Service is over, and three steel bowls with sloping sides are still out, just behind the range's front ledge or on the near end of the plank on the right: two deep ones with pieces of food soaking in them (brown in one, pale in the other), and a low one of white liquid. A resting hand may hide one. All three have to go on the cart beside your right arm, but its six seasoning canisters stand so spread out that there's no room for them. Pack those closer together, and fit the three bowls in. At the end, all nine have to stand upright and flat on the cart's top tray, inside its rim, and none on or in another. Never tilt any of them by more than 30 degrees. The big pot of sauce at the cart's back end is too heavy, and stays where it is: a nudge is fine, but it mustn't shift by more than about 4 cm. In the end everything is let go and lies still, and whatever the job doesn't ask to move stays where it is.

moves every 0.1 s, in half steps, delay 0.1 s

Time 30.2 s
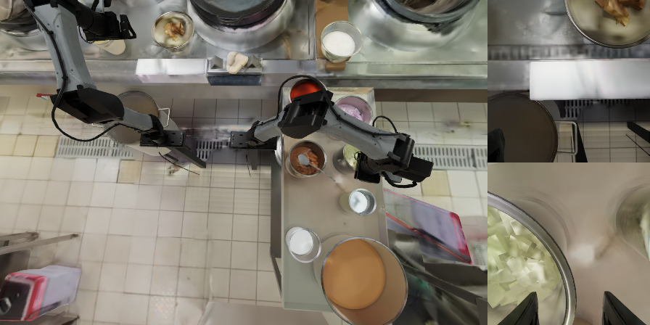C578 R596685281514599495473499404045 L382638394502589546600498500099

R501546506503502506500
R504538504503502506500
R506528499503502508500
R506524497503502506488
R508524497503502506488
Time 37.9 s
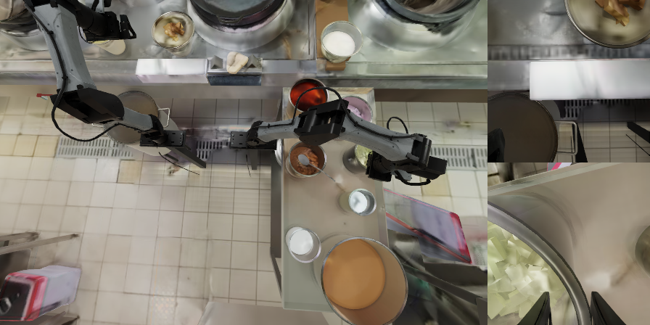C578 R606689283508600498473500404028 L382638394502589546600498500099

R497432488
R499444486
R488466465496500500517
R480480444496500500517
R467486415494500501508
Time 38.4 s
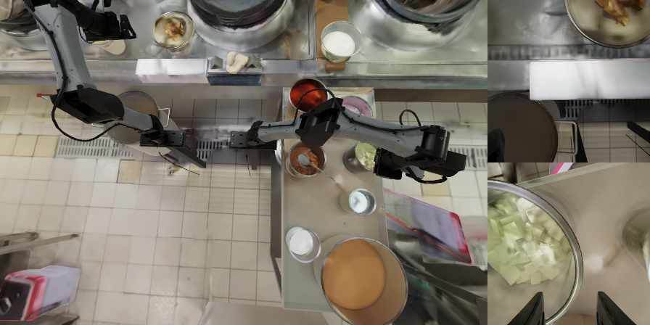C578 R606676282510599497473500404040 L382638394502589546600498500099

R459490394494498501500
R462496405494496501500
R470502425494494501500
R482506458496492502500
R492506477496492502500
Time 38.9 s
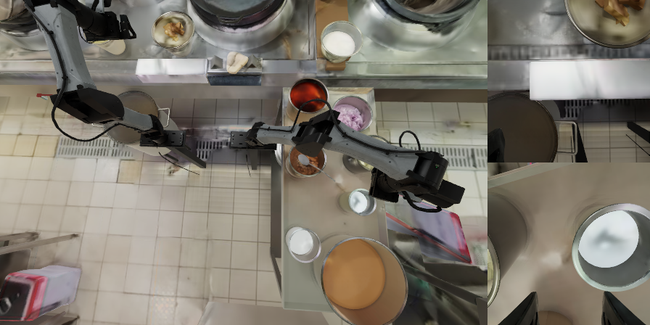C578 R599673265512599494470498405044 L382638394502589546600498500099

R497506486496494502500
R497506490
R497506490
R497508490
R497506492
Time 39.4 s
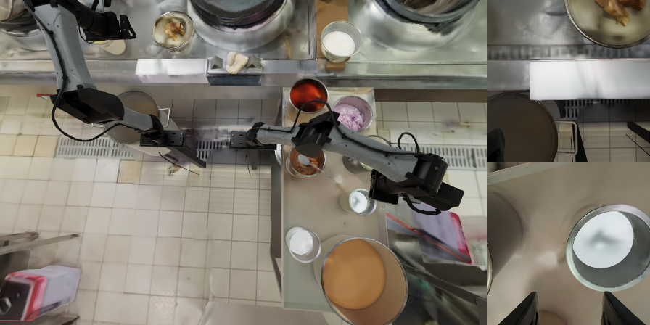C578 R599673264512599494473497404044 L382638394502589546600498500099

R497506494
R498506496
R498506498
R498506498
R498504498
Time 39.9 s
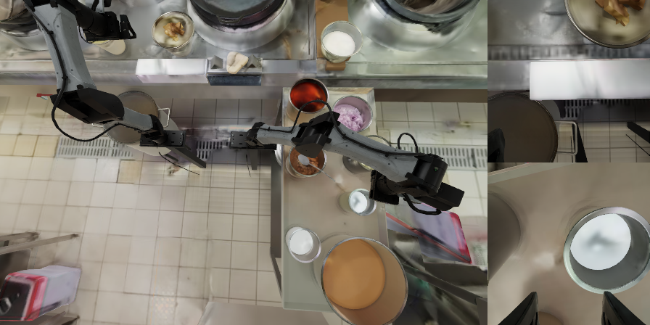C578 R599674264512599493474496404044 L382638394502589546600498500099

R498504500
hold
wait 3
R494518503
R493538507
R493556507
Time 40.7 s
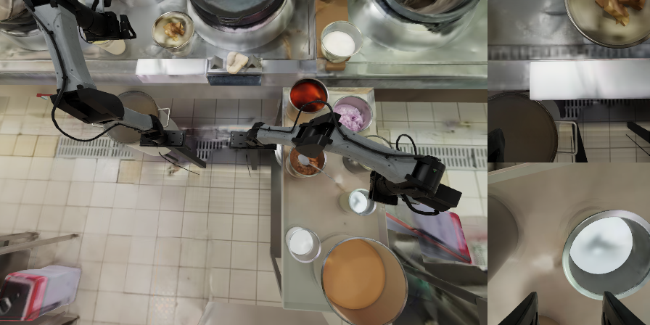C578 R599678263511599493474496404044 L382638394502589546600498500099

R494546505
R500530502497500494500
R500524502497500494500
R504516498497500492500
R502514498497500494500
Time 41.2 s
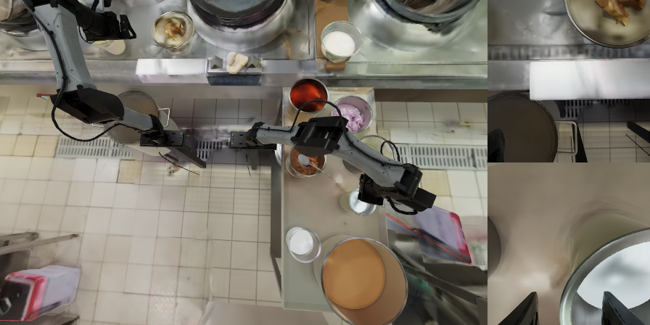C578 R600694263509599495474497404044 L382638394502589546600498500099

R500506496
R500506496
R504494496
R508486495
R508484497498500496488
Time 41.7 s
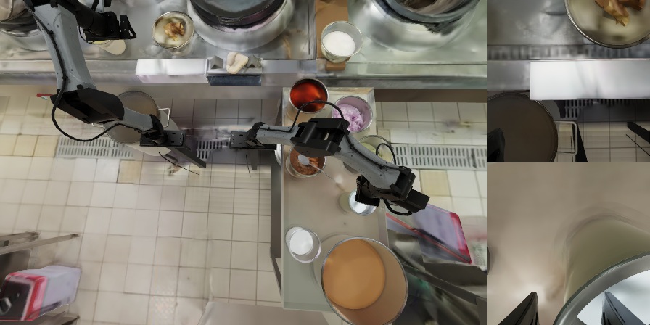C578 R600698262510599494473497404044 L382638394502589546600498500099

R510484497498500496488
R510486497500500496494
R510486497
R508486499
R506488499
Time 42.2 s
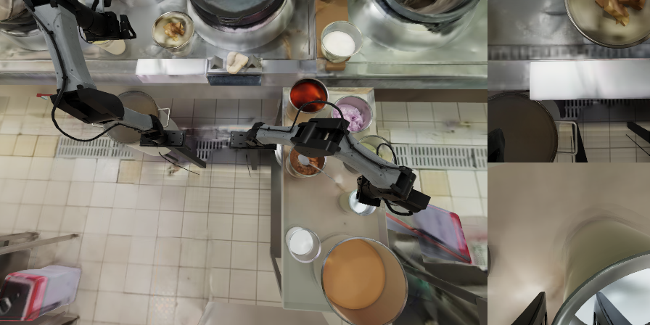C578 R600698262510599494473496404033 L382638394502589546600498500099

R506490499498500498487
R504492500498500498487
R502496500500500500494
hold
hold
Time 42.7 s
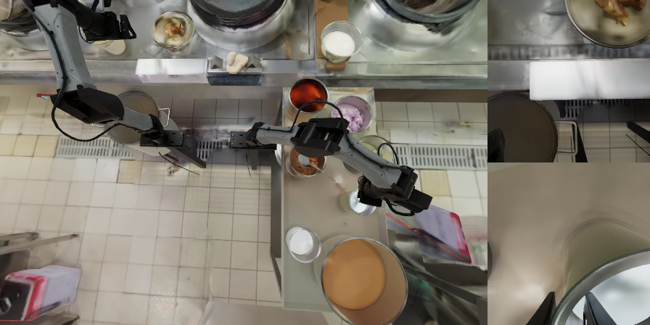C578 R601696261511599493473496404021 L382638394502589546600498500099

hold
R500504502500500500480
R500504502500500500480
R498504500498500500494
R498504500500500500493
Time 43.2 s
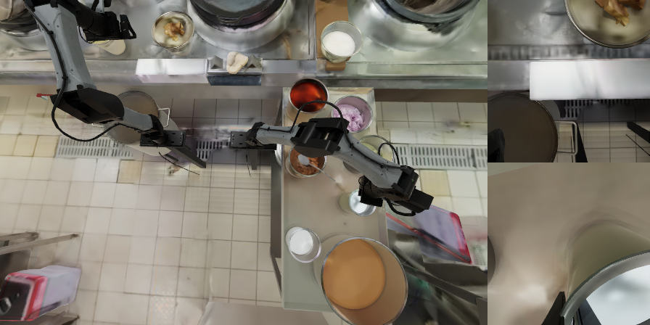C578 R601696262512599494473497404008 L382638394502589546600498500099

R498504498500500502493
R498494500
R498486500
R500474500
R502464498
R504464496
R507466493495500494493
R509468493495500492493
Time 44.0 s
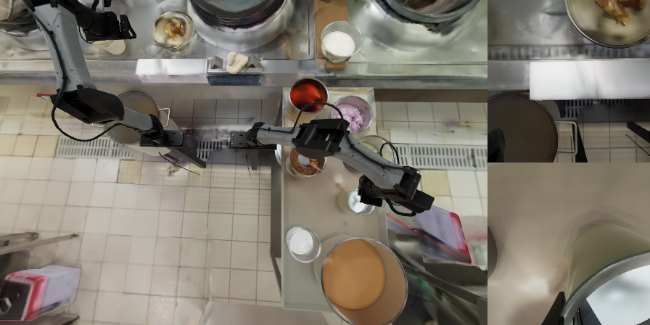C578 R600696263508600496474498404008 L382638394502589546600498500099

R509468493495500492493
R509468493495500492493
R509468493495500492493
R509468493495500492493
R509472493495500492493
R506476495495500494493
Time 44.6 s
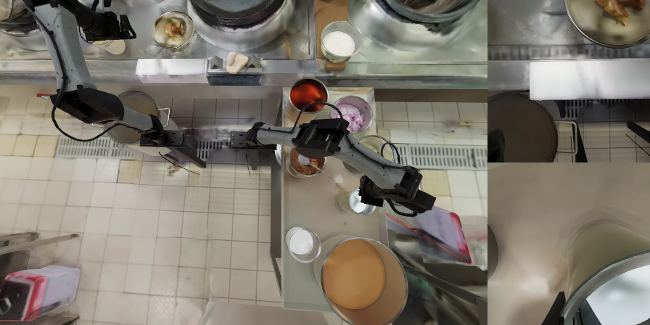C578 R600694262509599495474498404008 L382638394502589546600498500099

R502482498
R502484498
R502484498
R492482517498498496493
R481482534498496496493
R461484566498490498493
R448490596500486500493
R445498608500482502493
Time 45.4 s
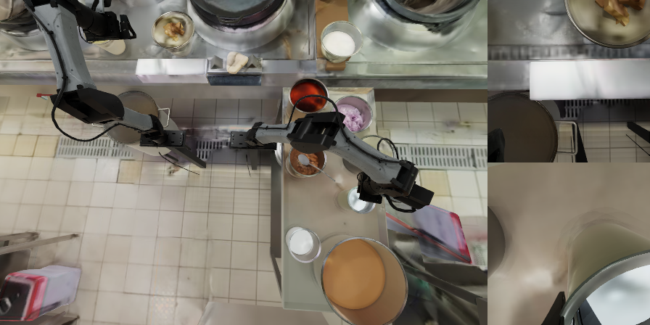C578 R597691266512599493475496403008 L382638394502589546600498500099

R446506602500482502493
R450512584502486502493
R453518571502488504493
R458522561502490504493
R464526556502490504493
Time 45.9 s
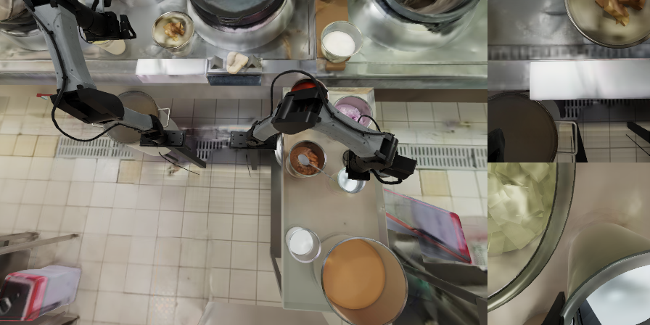C578 R589690284513599494486496401008 L382638394502589546600498500099

R467526550502492504493
R470526543502492504493
R474528537502494504493
R475528533502494504493
R477530527502496504493
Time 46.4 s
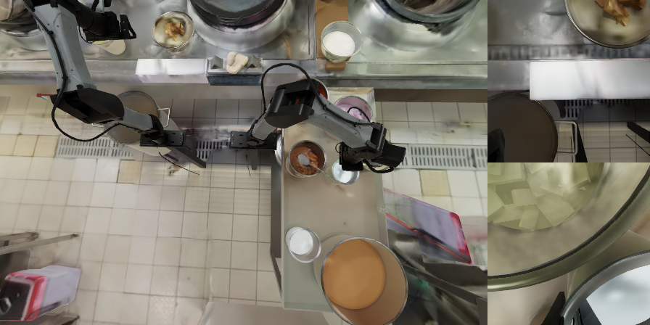C578 R585692292514599495492496400008 L382638394502589546600498500099

R478532522503496506493
R482528518
R484524516
R485522514
R485520512
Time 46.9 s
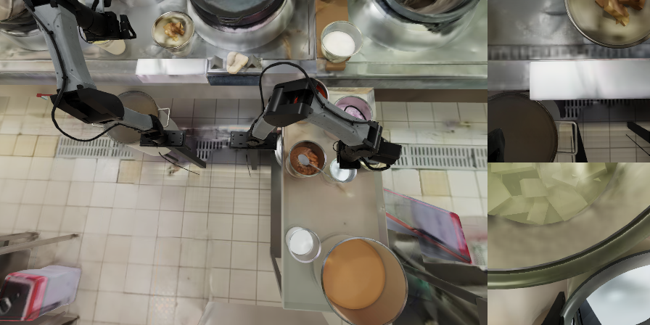C578 R584693293514599495493496400008 L382638394502589546600498500099

R485522512
R485520512
R487518511
R493510507
R498504502
hold
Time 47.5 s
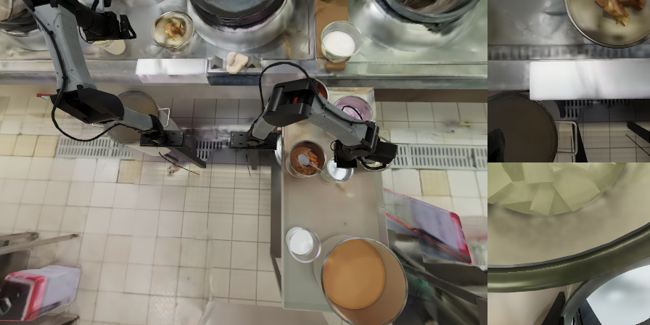C578 R582696295512599496494497400008 L382638394502589546600498500099

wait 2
R500510502502500502493
R500520502502500504493
R498520502502500504521
R496518502503502506521
R492520503505500508515
R490524505505500510500
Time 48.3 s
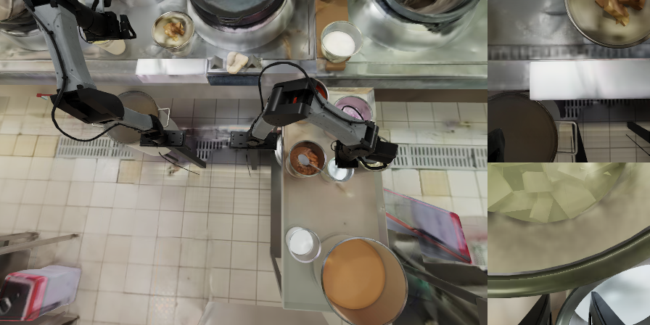C578 R583695294514599495494496400028 L382638394502589546600498500099

R490524505505500510500
R490524503505500510500
R488506503505500510500
R488486503503500510500
R492456501
R504430498
R510422501
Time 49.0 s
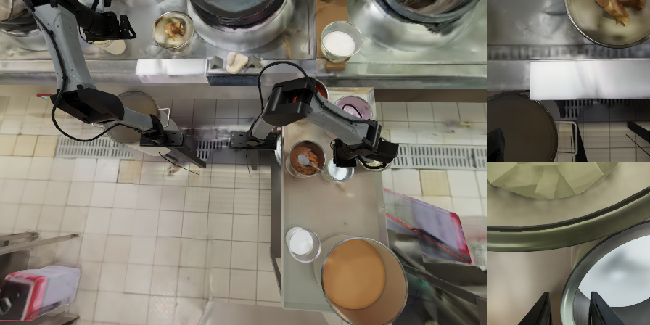C578 R580692296507600497494498400028 L382638394502589546600498500099

R513420507499500492500
R520418538499496494517
R525420568500494496517
R533430603500490498508
R535440619500492500500
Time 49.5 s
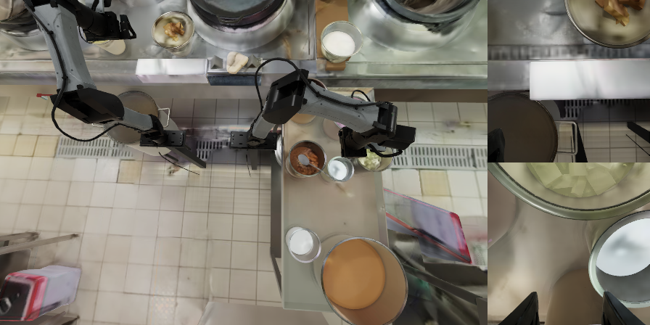C578 R581678304507600498499498400044 L382638394502589546600498500099

R534458631500494504500
R536478633499496508500
R536498635497496510500
R536506635497496510500
R533512623495498509500
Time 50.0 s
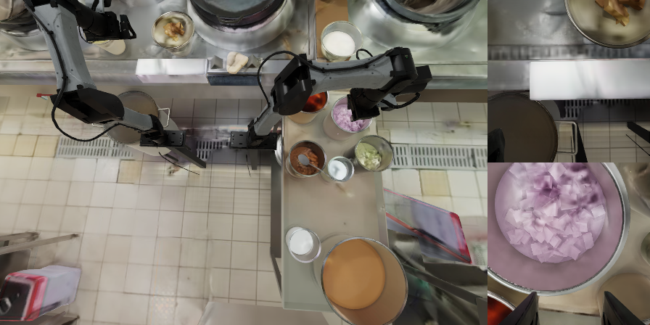C578 R587669334504600499512498401044 L382638394502589546600498500099

R530520614495498507500
R525524584495502507500
R521526562494502505500
R515518531496504502500
R509512511496504502500
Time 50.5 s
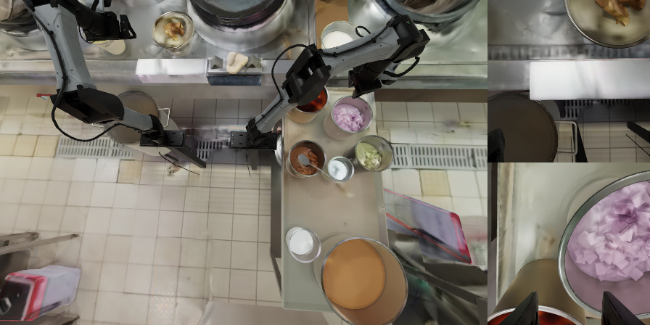C578 R591672355501600497517497401044 L382638394502589546600498500099

R506508501
R506508499
R506510499
R506510499
R504510500
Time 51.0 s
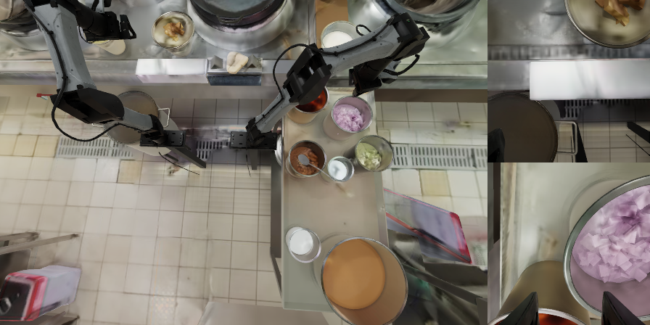C578 R592672355501600497515497401044 L382638394502589546600498500099

R502508500
hold
hold
hold
R492520499
R484538498
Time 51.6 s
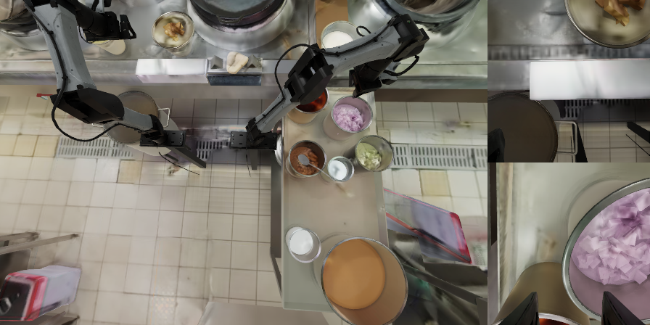C578 R592674355500600496515496401044 L382638394502589546600498500099

R477558494
R479554494
R485536493
R487528491
R489518491
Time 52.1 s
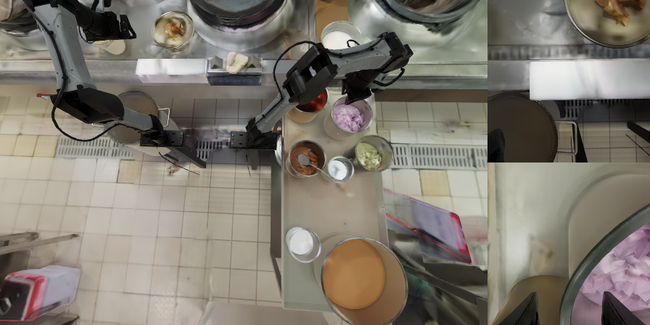C578 R591688355497600495515495401044 L382638394502589546600498500099

R489512489
R495498492
R501486494
R504482496502500496488
R504482496501500494488
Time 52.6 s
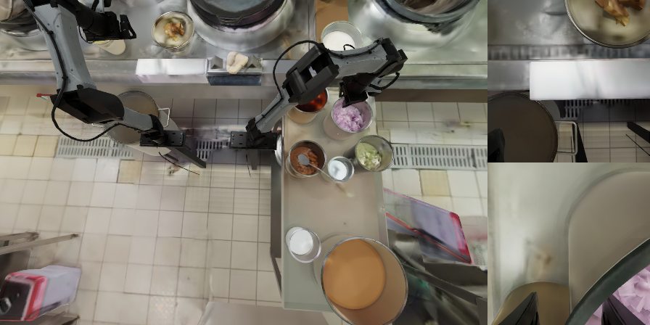C578 R590692355497600494515495401041 L382638394502589546600498500099

R504484498503500494494
R502484496
R500484496
R500484496
R500486498502500496488
R500486498502500496488
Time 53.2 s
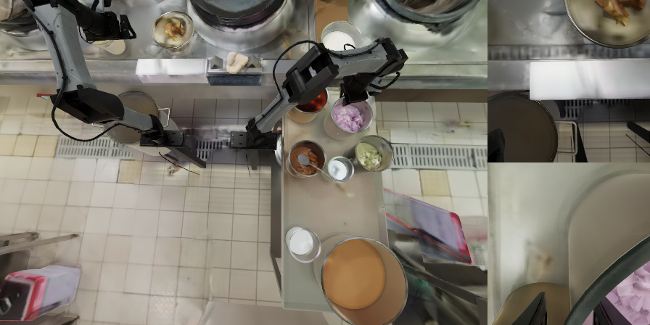C578 R591691355498600495515495401030 L382638394502589546600498500099

R500490498502500498494
R498496498
hold
R498504498
R498504498500500502479
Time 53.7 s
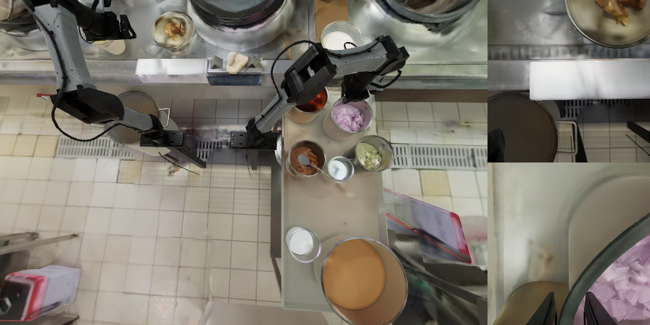C578 R591689355500600495515495401021 L382638394502589546600498500099

R498504498500500502479
R498504500
R498504500
R498504500
R498496500
R498486500
R500476502
R502464502
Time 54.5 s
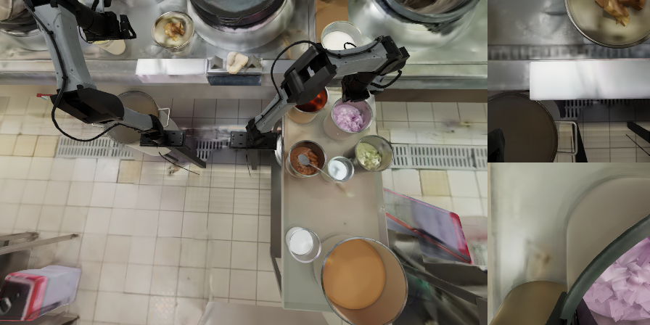C578 R591689354499600495516495401005 L382638394502589546600498500099

R506466503
R517472506501500492496
R523476504499500490496
R523476504499500490496
R523476504499500490496
R520476502499500490496
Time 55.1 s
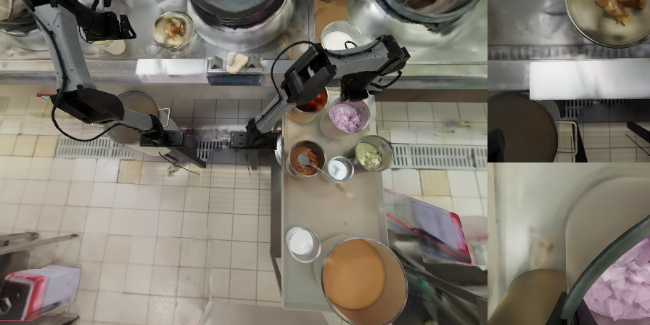C578 R588687354495600497516498401005 L382638394502589546600498500099

R520480500497500490496
R516484496495500490496
R511488493493500493496
R507494491493500495496
R505496491494500497496
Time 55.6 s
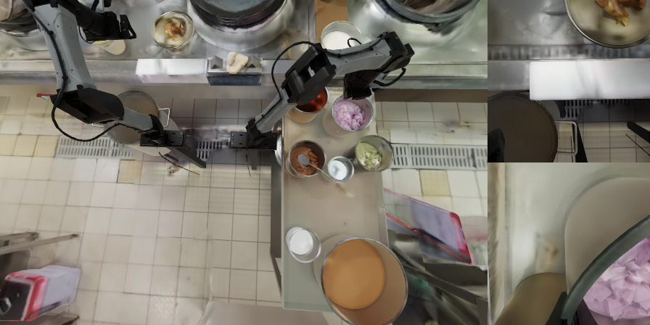C578 R591685355498600498515498401005 L382638394502589546600498500099

R503496494
R502496496
hold
hold
hold
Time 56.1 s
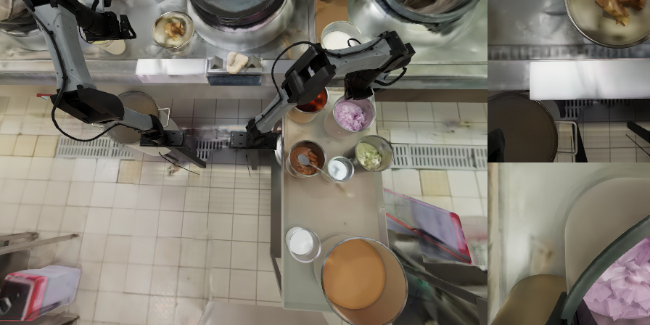C578 R591685354499600496515496401005 L382638394502589546600498500099

hold
R486500485500506500496
R475500472500512500496
R457502458500516500496
R448498445500520500496
R452490447502522496497
R459490456501520494496
R464498466502516496496
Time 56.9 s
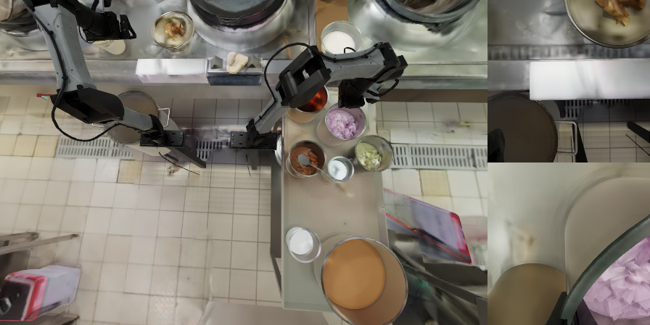C578 R585687346497600495505495400005 L382638394502589546600498500099

R465506470502514498497
R467510473502512500496
R471510477502510498496
R476510484502508498496
R479510488502506498496
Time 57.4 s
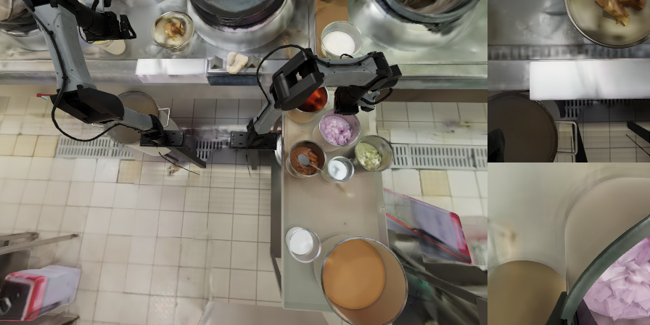C578 R581688341498600495497495400005 L382638394502589546600498500099

R479510492
R481510494
R481510496
R481508496
R481508496
R481508496
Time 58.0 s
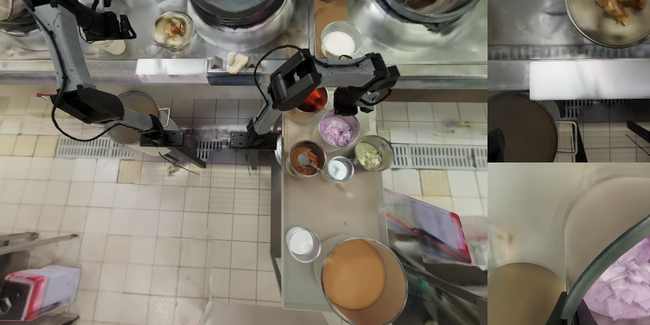C578 R581688340499600494496494400005 L382638394502589546600498500099

R484508498
R488508501
R492506503
R494506505
R496506504
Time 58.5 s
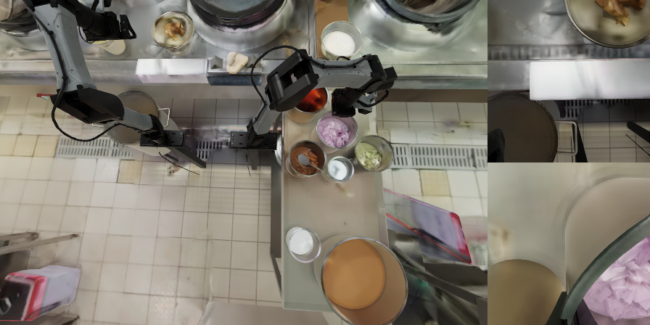C578 R579688339499600494495494400005 L382638394502589546600498500099

R496506504
R496506504
R496506504
R496506504
R496506504
R498506504
R498506504
R498506504
R498506504
R498506502
R498506504
R498506502
R498504502
R498504502
R498504502
R498504502
R498508502
R498512502498498502496
R498512502498498502524
R498510502498498502524
R500506498496498502516
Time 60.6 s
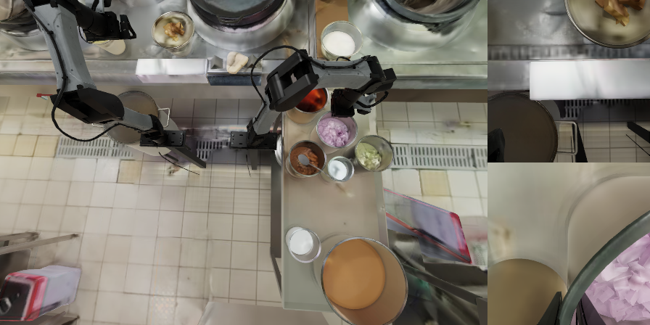C578 R579689340499600496494496400019 L382638394502589546600498500099

R504504496494498501500
R506504495494498501500
R504502496494498499500
R506478495
R506456495
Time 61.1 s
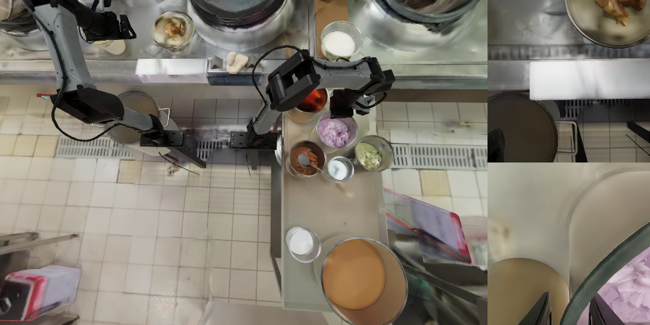C578 R578691340497600496494496400028 L382638394502589546600498500099

R510430499
R516412502499498492500
R514414519499490490500
R511424533499482488500
R504434572497460486517
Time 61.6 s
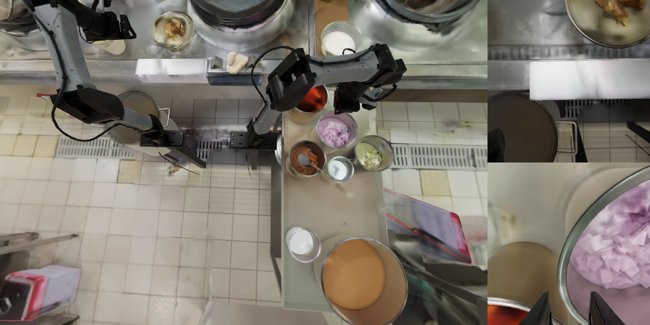C578 R578678340496600494496494400028 L382638394502589546600498500099

R497438603494442483517
R491446630492428481508
R488454638490420481500
R488464638490418481500
R488470638490416479500
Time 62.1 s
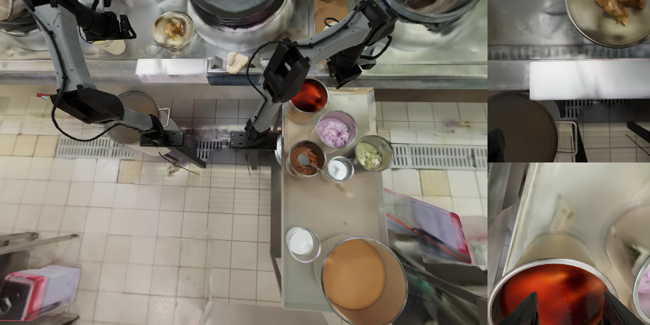C578 R575668366509599493536490407044 L382638394502589546600498500099

R488476638490416479500
R486478640488416477500
R487484642488414477500
R487486644489414475500
R488488636489418475500
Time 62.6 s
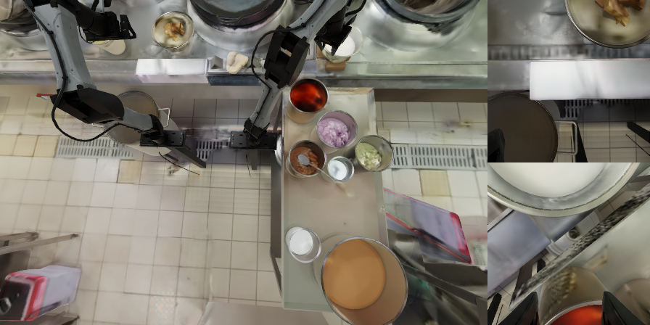C578 R569666398524597497578479441044 L382638394502589546600498500099

R489486630491422475500
R494484601492436479500
R496486575492450483500
R500486540495468488500
R502486518497482490500
